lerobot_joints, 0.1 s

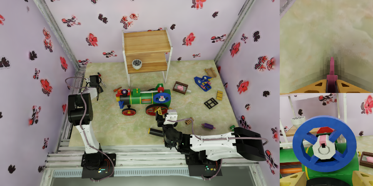R joints 78 70 27 40 76 8, 215 -79 229, 100 4 -3, 4 -100 -8, 46. L joints 3 117 71 -8 -18 -19, 480 399 27, 52 36 -78, 52 -85 -5, 9. Camera -129 44 961, 53 1 -85, -1 -100 -2
{"right_j1.pos": 78.2, "right_j2.pos": 70.2, "right_j3.pos": 26.6, "right_j4.pos": 40.1, "right_j5.pos": 75.6, "right_j6.pos": 8.4, "right_grip.pos": 50, "left_j1.pos": 3.5, "left_j2.pos": 116.5, "left_j3.pos": 70.6, "left_j4.pos": -8.2, "left_j5.pos": -17.8, "left_j6.pos": -19.3, "left_grip.pos": 10}

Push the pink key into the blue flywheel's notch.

{"right_j1.pos": 80.4, "right_j2.pos": 64.6, "right_j3.pos": 23.0, "right_j4.pos": 33.0, "right_j5.pos": 75.5, "right_j6.pos": 18.4, "right_grip.pos": 50, "left_j1.pos": 0.4, "left_j2.pos": 105.3, "left_j3.pos": 67.4, "left_j4.pos": -13.1, "left_j5.pos": -19.4, "left_j6.pos": -20.4, "left_grip.pos": 0}
